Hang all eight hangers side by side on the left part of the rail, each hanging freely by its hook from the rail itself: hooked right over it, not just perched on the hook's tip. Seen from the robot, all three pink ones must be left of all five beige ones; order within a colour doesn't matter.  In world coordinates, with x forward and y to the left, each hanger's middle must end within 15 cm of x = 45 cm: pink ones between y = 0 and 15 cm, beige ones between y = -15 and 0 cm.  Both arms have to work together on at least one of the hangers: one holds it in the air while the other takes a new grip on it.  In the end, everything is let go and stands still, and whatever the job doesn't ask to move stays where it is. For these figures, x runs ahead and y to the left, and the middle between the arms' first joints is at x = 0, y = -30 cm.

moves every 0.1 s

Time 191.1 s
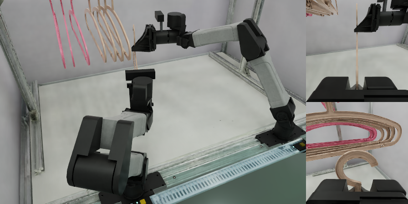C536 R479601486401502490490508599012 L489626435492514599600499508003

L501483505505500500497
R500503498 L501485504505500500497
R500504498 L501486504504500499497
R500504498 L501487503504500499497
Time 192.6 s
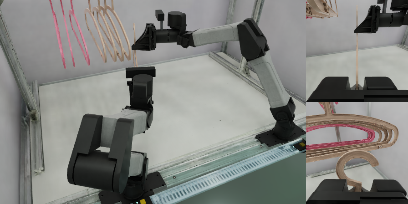C536 R479600487400501491491508599012 L489625435492513599600499508003

R500505496 L500493501503500499497
R500505496 L500493501
R500505496 L501494501
R500505496 L501494501
R500505496 L501495501
R500505496 L500495501
R500505496 L500496501
R500505496 L500496501
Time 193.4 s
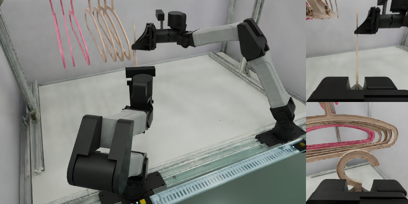C536 R479600488400501491491508599012 L489624436492512599600499508003

R500505496 L501497501
R500506495 L500497501
R500506495 L500497501
R500506495499498498490 L500498501
R500506495499498498490 L500498501
R500506495499498498490
R500506495499498498490
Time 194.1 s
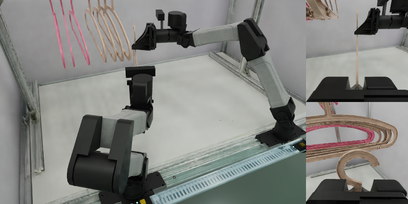C536 R479600488400501491492508599012 L489623436492512599600499508003

R500506495499498498490
R500506494499498498508
R500506494499498498500
R500506495499498498500
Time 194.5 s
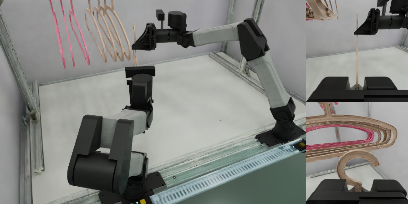C536 R479600488400501492492508599013 L489623436493511599600499507003

R500506494499498498500
R499506493499498498500
R499506492499497498533 L500502499
R499506492499497498533 L500502499
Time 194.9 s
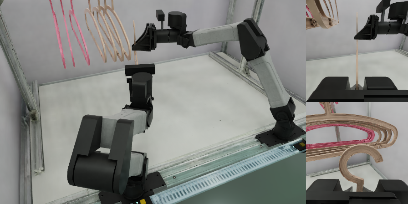C536 R479601488400501491491507599035 L490618437493505600600497507003

R499504494498498498521 L499510498496499501497
R500502496 L499528495490499502497
R500501497 L498533495488499503497
R500501497 L498532495488499502497
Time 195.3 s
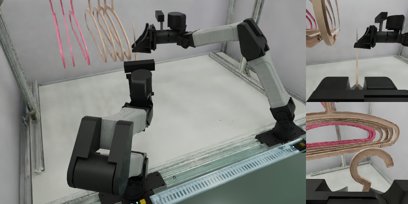C536 R479601487400502491491507599048 L490614438493500600600496507003

R500500497 L498532495489499502497
R504500498 L499531495489500502497
R508498499 L499530495489500502497
R522496502 L499527495490500502497
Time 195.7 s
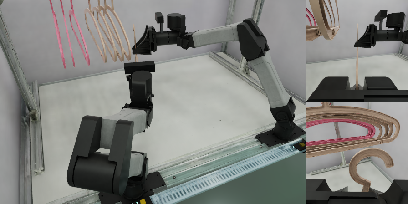C536 R480605487401505491492510599047 L490617437493504600600497507003

R535490505 L499522496492500502497
R554482510502498504500 L501512497496498503497
R566465515506498508500 L502497499503497504497
R576456519509499512500 L506480498511493507497
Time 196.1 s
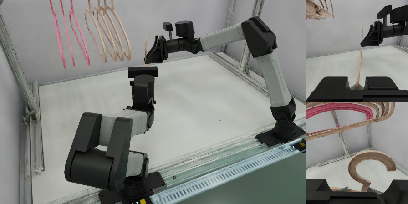C536 R492615487402513488491520598046 L492624436496512599600499504004

R581459523511501513500 L508470496517489510496
R570456519513502516500 L513461489521487512496
R559450518514505520500 L515454483524486513500
R535431504516506526500 L508441472524484508500
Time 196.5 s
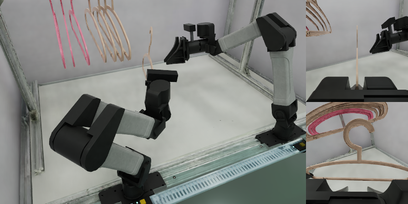C536 R516616486402509483486524596046 L503618434494495600599513507003

R519415492517508531500 L499432465523483503500
R507403485517510534500 L483426464520481495497
R503398483517512537500 L472427466515480490497
R502407492515514533500 L467438479511482488497
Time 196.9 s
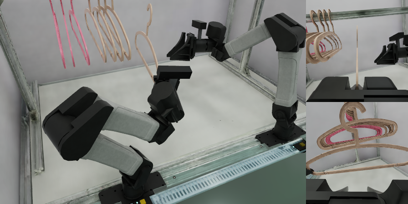C536 R517604474402492480479516596046 L503600426482478596597511521003

R505419503512516530500 L468450490508486489497
R508434515510516524500 L477471497504492493497
R511445521508516520500 L484486502501495498497
R511451521508515517500 L492493503
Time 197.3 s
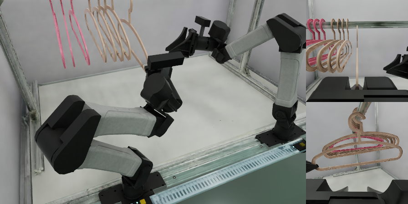C536 R515597472403483482480512597046 L497592424471475592595502530003

R511453520508514516500 L498494502
R511454520508513515500 L500492501
R511454519508512515500 L500490500
R511457517508511514500 L500489500
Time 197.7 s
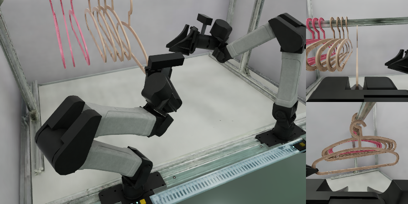C536 R516592473403478485483509598046 L497593425471476593595504531003

R508466515506510512500 L500489500
R506479514504508508500 L500490500
R502490510502505504500 L500493500
R500497506 L500496501
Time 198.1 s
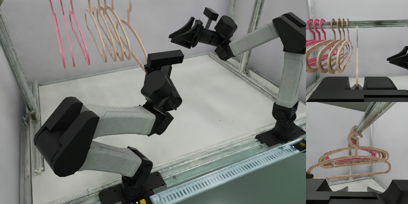C536 R518585476405471491490503599046 L496591425470476592595502531003

R499500502 L501496501
L501496501
L501497500
L501498500
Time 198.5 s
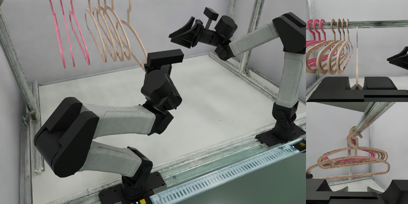C536 R518585476405471492491503600046 L496591425471476592595502531003

hold
hold
hold
hold
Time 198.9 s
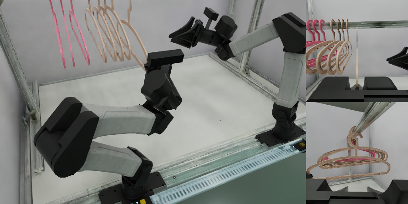C536 R518585476405471492491503600046 L497590425471475592595503530003

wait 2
R497501500497499499500
R495502500494498498500
R488505499485496495500
R482510498476494492500
R474517497464492487500
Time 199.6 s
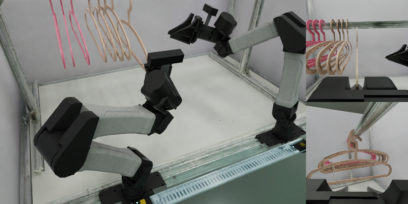C536 R517582477405469492489507599046 L497590425471475593595503530003

R468526496455491483500
R464532495449490480500
R464534495446490479500
R465535496445491479504
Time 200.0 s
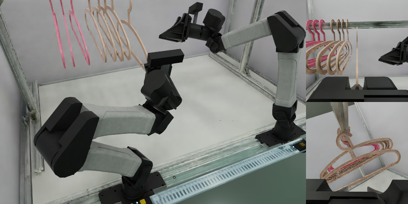C536 R508583474403478492482544588046 L497590425471475593595503530003

R465534495445491479500
R465533494445490478505
R465531493445490478500
R467530493446490479500
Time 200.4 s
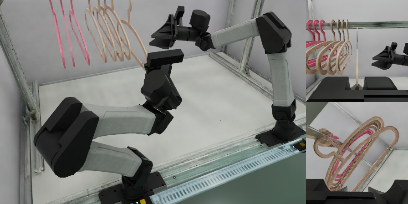C536 R498587473401489490485584553050 L497590425471475592595502530003

R468531491446490479500
R472530490452490480500
R475529490457491482500
R482525490467492485500
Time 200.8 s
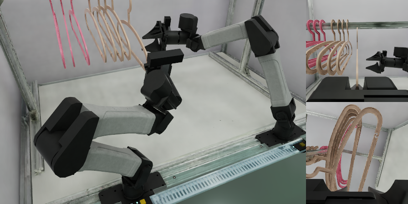C536 R490590472401497486495599516050 L497590425471475592595502530003

R486521490476494488500
R487518490484495491500
R485517489488496493500
R479519489491496494500
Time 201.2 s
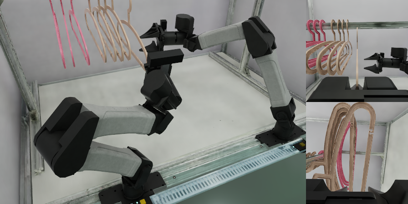C536 R488589471401498484498600505050 L497590425471475592595502530003

R475521489492496493500
R473523490492497493500
R473523491492498493500
R475523493493499493500
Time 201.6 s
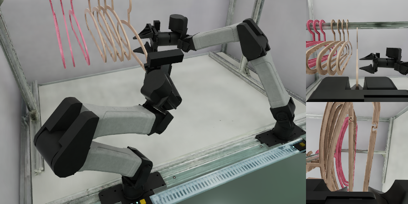C536 R482589468402498480497600504050 L497590425471475592595502530003

R476523495493500493500
R480523497493501493500
R483523498493501493500
R486523499494502493500
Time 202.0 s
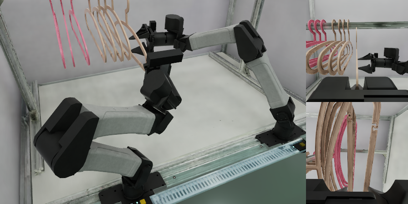C536 R479589467402498479498600503050 L496590425470475592595501531003

R487523499494502493500 L502501500
R489523499494502493500 L502501500
R489523499494502494500
R489523499494502494500
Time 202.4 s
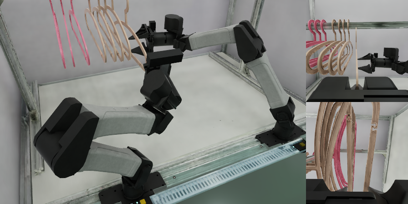C536 R478589467402499479498600502050 L496590425470475592595501531003

R489523499494502494500
R490522500495501494500
R494518500496501495500 L502500501
R497512500498500496500 L502500501
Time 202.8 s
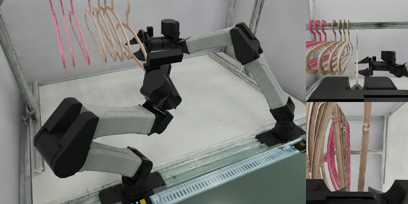C536 R475595466402503481504600498050 L496590425471474592595502531003

hold
R503494500
R503493499 L500502500
R503493499 L500502500
R503493499 L499502500
R503493500
R502493500
R502494499 L500502500
R502493498 L500502500
R502494498
R502494498
R501493498
R500492498
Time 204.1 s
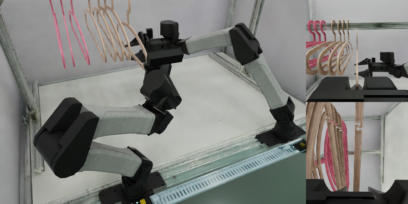C536 R475596466402505481505600497050 L496590425471474592595502530003

R499489498 L499502500
R497489498 L499502500
R496491499 L499506500
R496494499 L499509500
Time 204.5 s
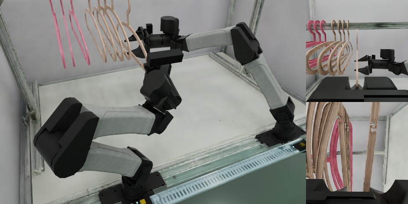C536 R474591467402502481502600499050 L496590425471474592595501531003

R496500499 L499513500
R496504499 L499517501
R496506498 L499520502
R496506498 L499521502
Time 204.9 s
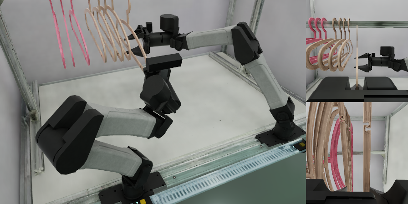C536 R474590467402503481503600499051 L496593425471474592595500530003

R496506498 L499519502
R496505498 L500517501
R497502498 L499513501
R497500498 L499510501
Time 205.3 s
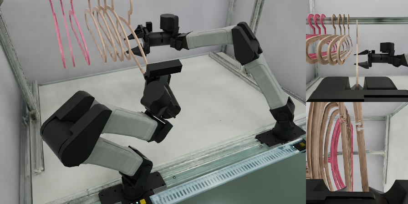C536 R474589467402503481503600499051 L496597425471474592595500530003

R497496499 L498507501
R497493499 L499506501
R497490499 L499506501
R497491499 L499506501
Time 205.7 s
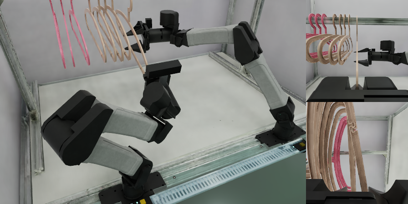C536 R474585467402502481503600499051 L496597425471473592595499530003

R498493499 L499507501
R498495500 L499506501
R498499501 L500504501
R498501501 L500503501
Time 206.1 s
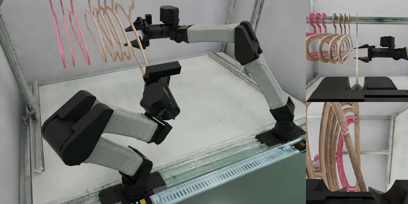C536 R474581466402502481503600499051 L496598425471474592595499530003

R498504501 L500503501
R497506501 L500502501
R498506501
R498506502
